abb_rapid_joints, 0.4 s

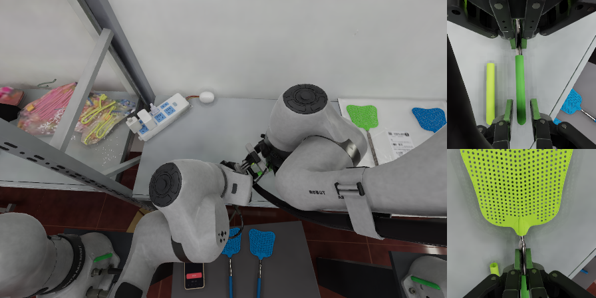R joints 74 21 -18 -132 11 152 105, 297 -44 37, 2 -1 -100, -82 -57 -1, 9. L joints 25 -68 -106 -148 -121 135 64, 238 39 44, 28 -41 -87, -82 -58 1, 27. Camera 66 71 654, 42 6 -91, 7 -100 -3
T_ROB_R: MoveAbsJ [74.4,21.0,-17.7,-132.2,10.6,151.8,105.4], vmax, fine, tool0;
T_ROB_R: g_MoveTo 8.7;
T_ROB_L: MoveAbsJ [24.7,-68.2,-105.9,-147.5,-120.8,134.8,64.0], vmax, fine, tool0;
T_ROB_L: g_MoveTo 27.0;

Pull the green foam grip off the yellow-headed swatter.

T_ROB_R: g_MoveTo 0.2;
T_ROB_L: MoveAbsJ [25.2,-69.0,-107.3,-147.0,-121.8,135.2,63.9], vmax, fine, tool0;
T_ROB_L: g_MoveTo 26.6;
